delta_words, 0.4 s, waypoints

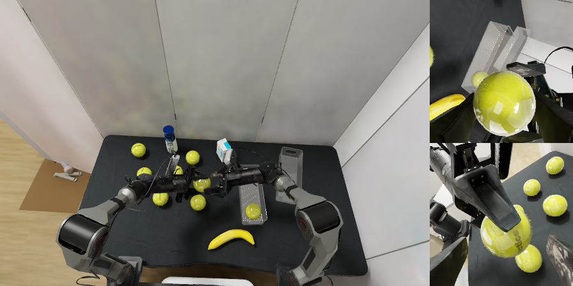R 2 856 388, -92 40 -1, 20 47 86, 91. L -30 864 388, 83 50 25, 34 -81 48, 64. Camera 1060, 2 83 55, 100 -2 0

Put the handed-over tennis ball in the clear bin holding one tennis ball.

R left 27 down 9 away 3 tipaway 1 open 1 L right 0 tipaway 0 close 15
